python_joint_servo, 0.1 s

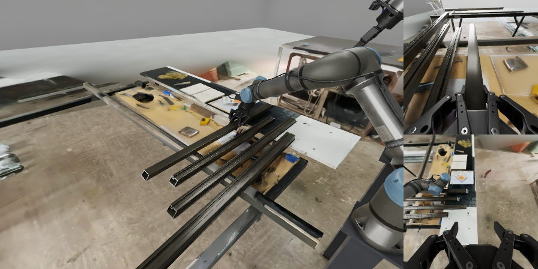R joints -73 -54 -110 -79 84 15, 368 -308 500, 48 2 -88, 1 -100 -1, 88. L joints -104 -142 -69 -72 134 -109, 715 128 87, 2 73 -68, 100 -2 0, 45. Camera 125 914 711, 60 -56 -57, -68 -73 0
right.servo_j([-1.280, -0.935, -1.928, -1.381, 1.466, 0.257])
right.gripper.move(0.088)
left.servo_j([-1.819, -2.482, -1.209, -1.260, 2.342, -1.898])
left.gripper.move(0.045)

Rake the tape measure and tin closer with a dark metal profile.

left.servo_j([-1.817, -2.488, -1.211, -1.251, 2.343, -1.897])
left.gripper.move(0.004)
